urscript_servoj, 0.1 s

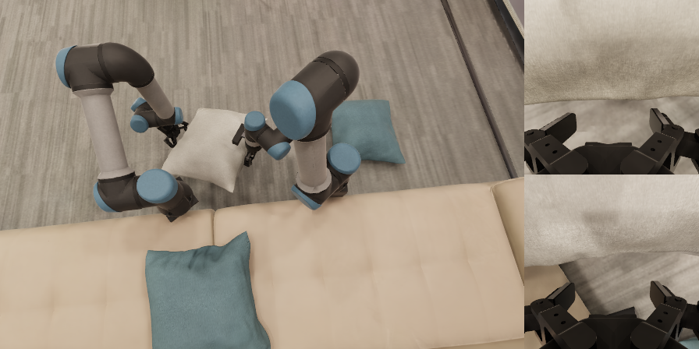R joints -225 -72 150 -166 -85 -23, 163 -22 368, -7 5 -100, 84 -54 -9, 85. L joints -121 -32 118 -144 -126 131, 362 313 204, -44 -58 -69, -84 53 9, 85. Camera -294 10 1534, 30 -5 -95, -15 -99 0
servoj([-3.9339, -1.2595, 2.6155, -2.8927, -1.4880, -0.3930]) # right
rq_move(0) # right
servoj([-2.1117, -0.5580, 2.0663, -2.5154, -2.1931, 2.2821]) # left
rq_move(0) # left

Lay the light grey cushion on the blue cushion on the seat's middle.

servoj([-3.8951, -1.3470, 2.6185, -2.8202, -1.5161, -0.3125]) # right
servoj([-2.1474, -0.5817, 2.0701, -2.4888, -2.2199, 2.3138]) # left
